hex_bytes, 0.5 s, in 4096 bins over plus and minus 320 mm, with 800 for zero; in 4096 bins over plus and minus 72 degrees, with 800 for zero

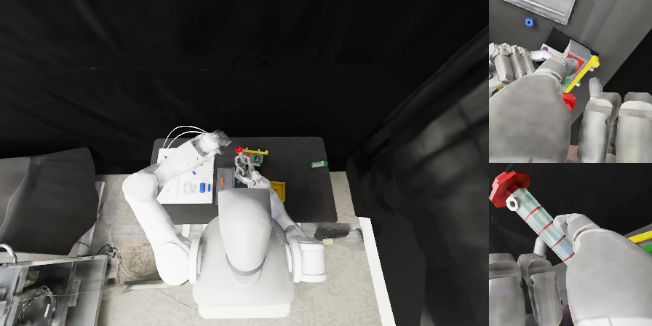R -21 1074 474, -11 -36 93, 98 -20 4, 21, tips -39 -81 196, -38 -109 196, -19 -77 100, 0 -79 94, 19 -84 81. L -119 999 489, -12 99 6, 41 0 91, 27, tips -43 81 196, -41 114 196, -17 76 101, 2 78 95, 22 81 85. Camera 1268, -1 93 37, 100 1 0

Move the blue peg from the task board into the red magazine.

800800800800800800FFF8008008008008008008008008008008008008008008008457E380881275C791AEF800800800800800800800800800800800800800800800
